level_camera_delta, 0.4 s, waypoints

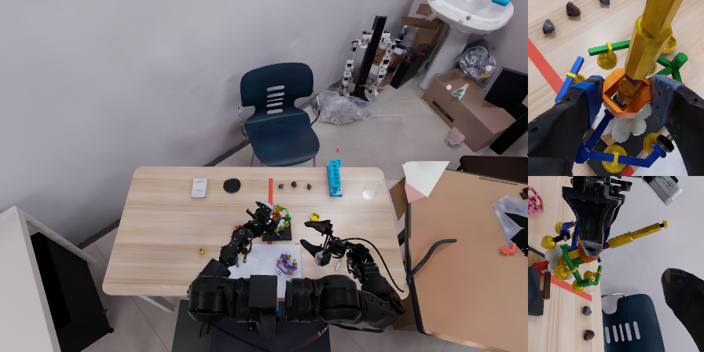R 124 1043 409, -89 8 45, 12 -91 39, 80. L 30 1093 503, 60 47 64, 75 -5 -66, 32. Camera 1249, -1 85 53, 100 2 0

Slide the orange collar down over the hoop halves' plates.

R500500500500500500501 L502495502502500499468
